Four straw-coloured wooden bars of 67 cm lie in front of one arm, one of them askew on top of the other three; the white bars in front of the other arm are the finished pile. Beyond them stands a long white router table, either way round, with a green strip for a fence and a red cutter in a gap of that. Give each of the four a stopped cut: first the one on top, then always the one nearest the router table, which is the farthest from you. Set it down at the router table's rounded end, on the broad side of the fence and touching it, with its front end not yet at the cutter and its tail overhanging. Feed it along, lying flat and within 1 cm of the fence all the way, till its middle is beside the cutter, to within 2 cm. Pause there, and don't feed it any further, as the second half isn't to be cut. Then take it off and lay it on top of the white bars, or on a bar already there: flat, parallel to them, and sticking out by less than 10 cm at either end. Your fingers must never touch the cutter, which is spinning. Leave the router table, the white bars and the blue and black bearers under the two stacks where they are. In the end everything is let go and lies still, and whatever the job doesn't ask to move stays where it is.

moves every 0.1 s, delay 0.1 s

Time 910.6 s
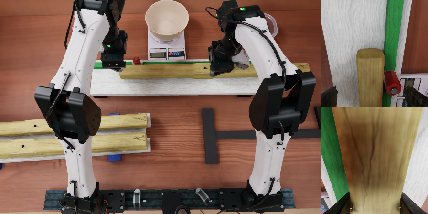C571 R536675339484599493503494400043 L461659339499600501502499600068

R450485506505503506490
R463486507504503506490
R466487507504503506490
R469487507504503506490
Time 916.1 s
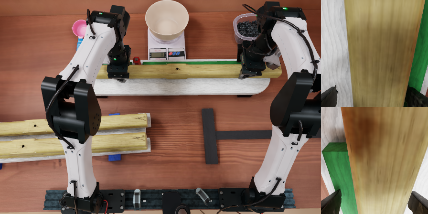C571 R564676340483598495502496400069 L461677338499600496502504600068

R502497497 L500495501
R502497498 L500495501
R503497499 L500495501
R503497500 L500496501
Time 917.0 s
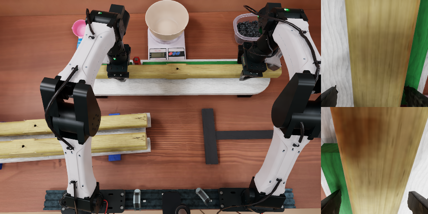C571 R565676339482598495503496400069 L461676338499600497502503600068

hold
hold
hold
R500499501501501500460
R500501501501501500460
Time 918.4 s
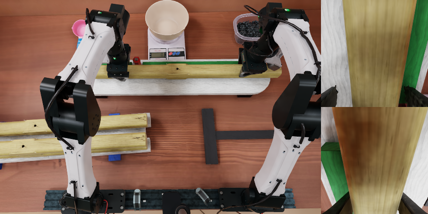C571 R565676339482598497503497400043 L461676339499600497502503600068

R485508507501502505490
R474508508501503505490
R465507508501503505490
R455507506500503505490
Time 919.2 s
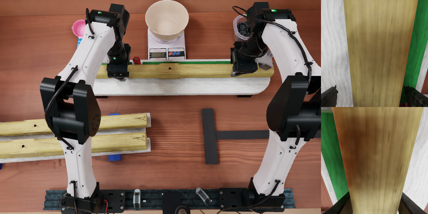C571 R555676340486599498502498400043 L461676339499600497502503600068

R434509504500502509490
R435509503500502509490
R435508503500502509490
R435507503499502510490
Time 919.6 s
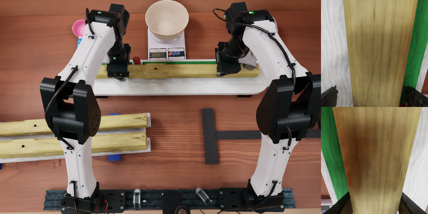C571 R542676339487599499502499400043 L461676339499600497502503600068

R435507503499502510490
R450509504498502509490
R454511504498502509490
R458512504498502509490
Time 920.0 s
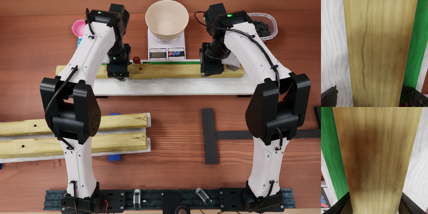C571 R531676339486599501502501400043 L461676339499600497502503600068

R457513503497502508490
R456515503497502508490
R458515503497502508490
R460517503497502508490
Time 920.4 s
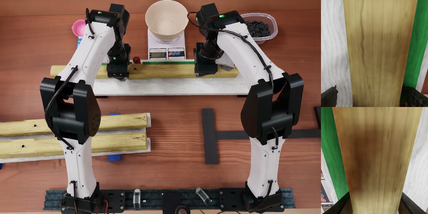C571 R526676339486599501502501400043 L461676339499600497502503600068

R465518503497502508490
R458517504498501509490
R461516503497502508490
R461516503497502508490
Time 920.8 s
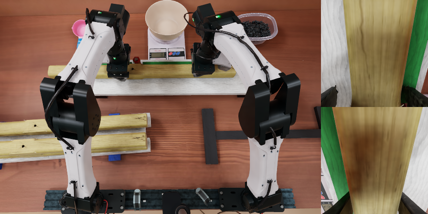C571 R524676339486599501502501400043 L461676339499600497502503600068

R461514503497502508490
R465516503497502508490
R468516503497502508490
R471516503497502508490
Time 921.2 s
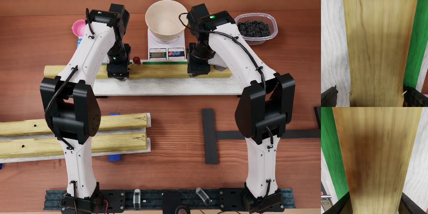C571 R521676339486599501502501400043 L461676339499600497502503600068

R472515503497502508490
R472515503497502508490
R500500500500500500490
hold
R498501500
R496501500
R496501500
R496501500
R496501500
R496501500
R497501500
R498501500
R498501500
R498501500
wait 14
R499501500500500500526 L500501500499500500460
R499501500500500500526 L500501500499500500460
R501501498499500500518 L500501500500500500478
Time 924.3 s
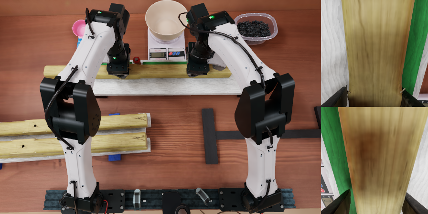C571 R519675340484599503502503400067 L461676339499600498502502600043

R506502496 L500501499499500500482
R508502497498500498500 L500502499499500500482
R507502497498500498500 L500502499499500500482
R506501499
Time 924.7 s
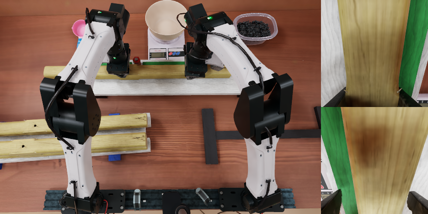C571 R519676340484599502502503400068 L461676339499600498502502600043

R504501500
R506488500
R510475501
R520460504502500499500
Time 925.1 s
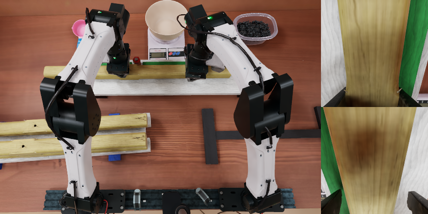C571 R520674336485599497502497400068 L461676339499600498502502600043

R529451507505500499500
R545463501505500497500
R556473497505499495500
R564481489504498493500
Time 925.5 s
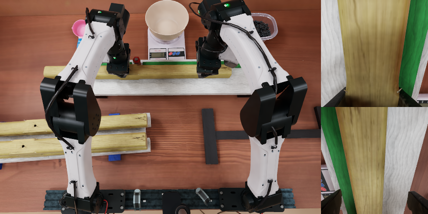C571 R532664336487599498499497400068 L461676339499600498502502600043

R567490485502497492500
R567495483501497491500 L500494493
R567495484501497491500 L499487486
R557494489502496492500 L497471483
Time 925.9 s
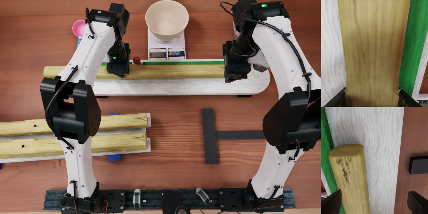C571 R554663329494600494497494400068 L461676339499600498501502600043

R548494492502496493500 L495456481500500499490
R528495496502495495500 L493438487505500498490
R515495499503496496500 L492421502513500496490
R506495501503496497500 L476423498515500496490
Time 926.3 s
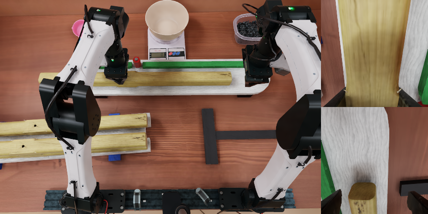C571 R565663326498600493498493400068 L459669331497599486501514599043

R504494502503498498500 L460432487514499496490
R504494503503498498500 L447448473510499497490
R504494503503498498500 L442462462507500498490
R503494503503499498500 L443472459506502498490
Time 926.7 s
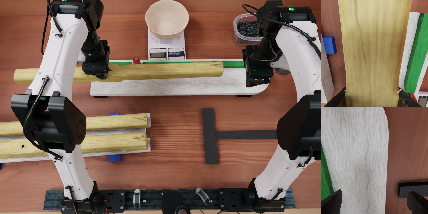C571 R565663326499600494500494400068 L443657325500600491495509599043

R502496502 L445476459507503499490
R502498501 L445476462508504499490
L445476461508504500490
L445477461508504500490
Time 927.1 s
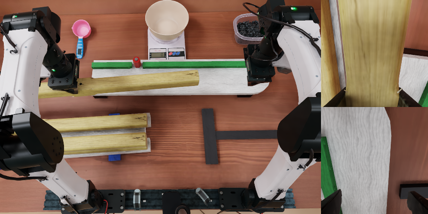C571 R566661327500600496500496400068 L424655312502599490492510599043

L445479460508504501490
L445480460507505501490
L446481460507505502490
L446483461507505503490
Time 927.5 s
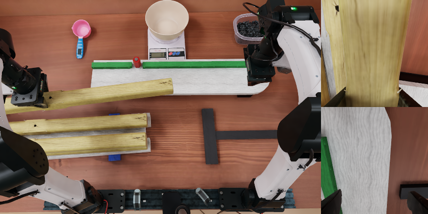C571 R566661327500600496500496400068 L401653299504600492489508599043

L448484460506506503490
L460494468506506503490
L472504477505507504490
L489512487504507503490
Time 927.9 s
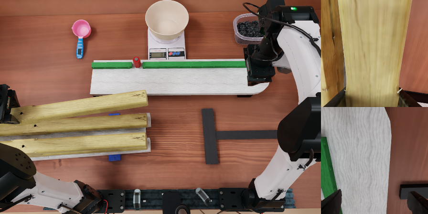C571 R566661327500600496500496400068 L387655290504600494488507599043

L500513492504506502490
L503510495504504502490
L503506496504502503490
L502502496505501503490
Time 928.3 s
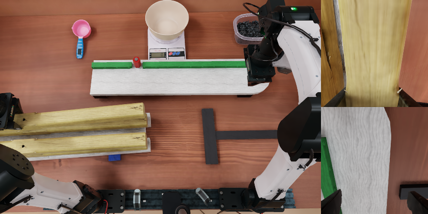C571 R566661327500600496500496400068 L386663289504600493493507599043

L503501496505501503490
L503500496505501503490
L503505496503501502490
L503504496
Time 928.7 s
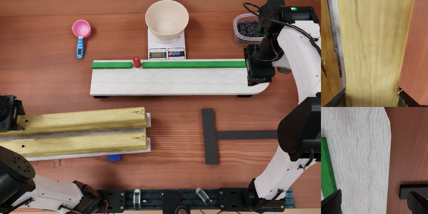C571 R566661327500600496500496400068 L387665288503600496493504600043

L503504496
L503504496
L503504496
L503504496
L503504496
L503504496
L503504496
L501502498501500502519
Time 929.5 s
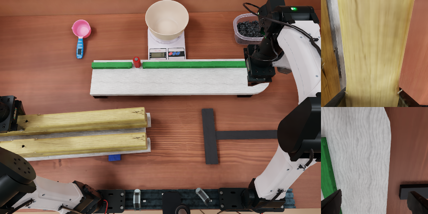C571 R566661327500600496500496400068 L387665288503600497493504600043

L500500499501500503519
L500500499500500503515
L500499497
L500491498
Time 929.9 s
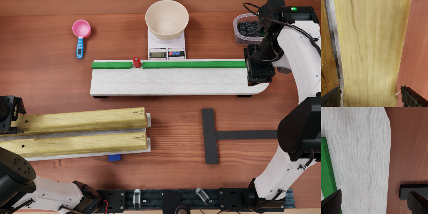C571 R566661327500600496500496400068 L386665289503600497493503600061

L500482498
L499469499501500503500
L496459502502500504500
L496461502502500505500
L495466503502500505500
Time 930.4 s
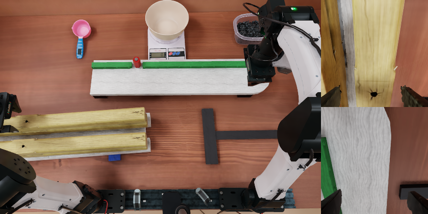C571 R566661327500600496500496400068 L387654288503600497493503600061

L497481501501500503500
L497491501501500503500
L498498500
L498499500
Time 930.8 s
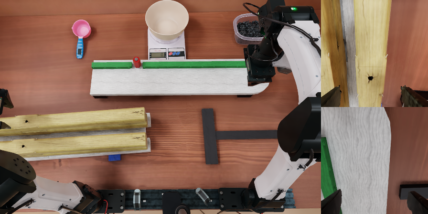C571 R566661327500600496500496400068 L386650289502600498493502600061

L498499500
L498499500
L498499499
L498499499
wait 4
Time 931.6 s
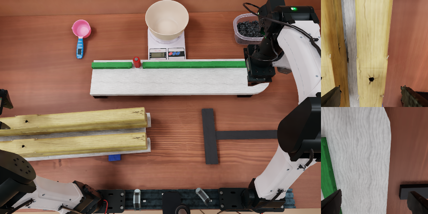C571 R566661327500600496500496400068 L386650288501600497493503600061

hold
hold
hold
hold
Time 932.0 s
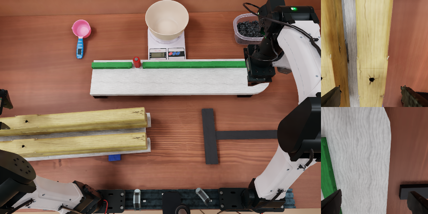C571 R566661327500600496500496400068 L386650288501600497493503600061

hold
hold
hold
hold
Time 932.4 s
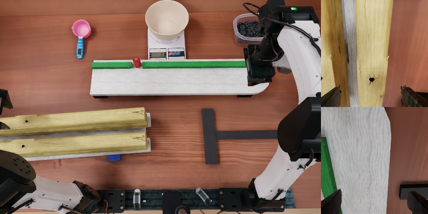C571 R566661327500600496500496400068 L386650288501600497493503600061

hold
hold
hold
hold
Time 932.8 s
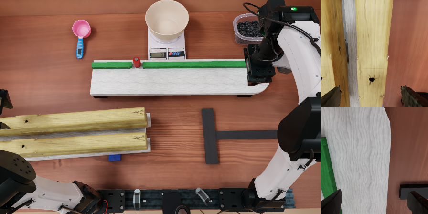C571 R566661327500600496500496400068 L386650288501600497493503600061

done
